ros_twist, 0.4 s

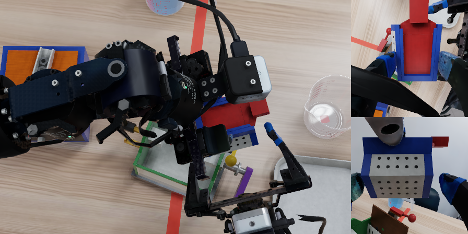R 276 -64 227, 82 38 43, 32 -92 20, 89. L 284 -45 268, 18 -47 -86, -95 -32 -2, 49. Camera 57 -20 913, 33 4 -94, 13 -99 0

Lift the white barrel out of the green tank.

right_twist: {linear: {x: 0.020, y: 0.012, z: 0.011}, angular: {x: 0.00, y: 0.00, z: 0.00}}
right_gripper: {position: 0.086}
left_twist: {linear: {x: 0.000, y: 0.000, z: 0.000}, angular: {x: 0.00, y: 0.00, z: 0.00}}
left_gripper: {position: 0.030}
